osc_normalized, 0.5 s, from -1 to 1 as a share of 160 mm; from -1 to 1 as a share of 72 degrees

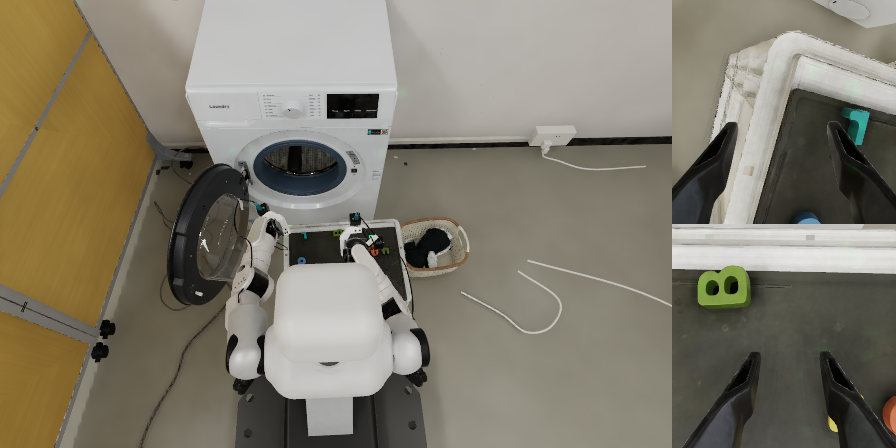R 380 -90 513, 59 7 -80, 9 -100 -2, 28. L 410 140 522, 44 -15 -89, 31 -90 30, 40. Camera -132 -11 1608, 46 -2 -89, -3 -100 1

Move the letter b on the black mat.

[0.156, 0.280, -0.123, 0.017, -0.056, 0.033, -0.30, 0.000, 0.000, 0.000, 0.000, 0.000, 0.000, -0.95]
